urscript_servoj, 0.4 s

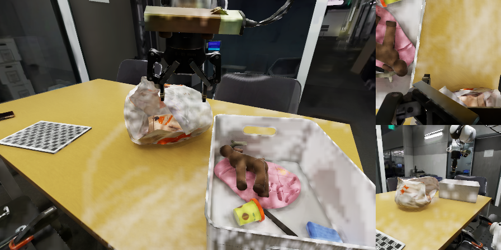R joints 6 -10 -18 -130 2 122 -52, 485 -91 260, 2 10 -100, -63 78 7, 82. Camera 178 -340 409, 70 54 -47, 60 -80 -2
servoj([0.1002, -0.1788, -0.3129, -2.2730, 0.0393, 2.1222, -0.9152])
rq_move(0)

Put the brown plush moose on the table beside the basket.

servoj([0.0922, 0.0394, -0.3734, -2.0740, 0.0704, 2.1281, -1.2560])
